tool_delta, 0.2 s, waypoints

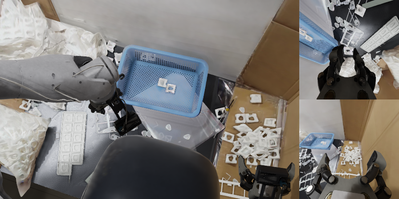R 294 1102 189, 14 25 96, 99 1 -15, 121. L -122 1220 359, 4 100 -1, -83 3 -56, 26. Camera 1323, 0 95 30, 100 0 0

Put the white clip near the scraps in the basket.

L494439477501496532474
